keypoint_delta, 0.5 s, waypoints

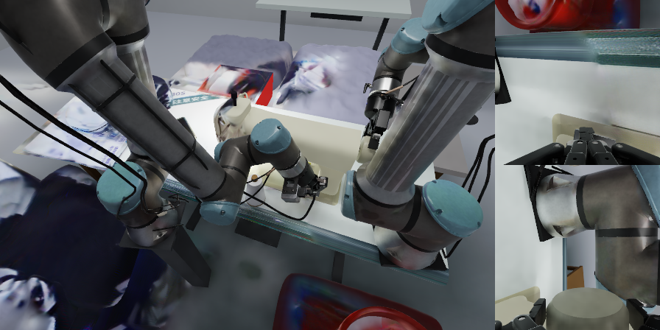R 316 499 429, -34 49 -80, -18 -87 -46, 87. L 171 606 369, 47 88 7, -85 42 32, 0. Camera 664, -4 78 62, 100 5 0

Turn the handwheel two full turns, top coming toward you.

R499494497502497504503527509 L501498501504498500496502503
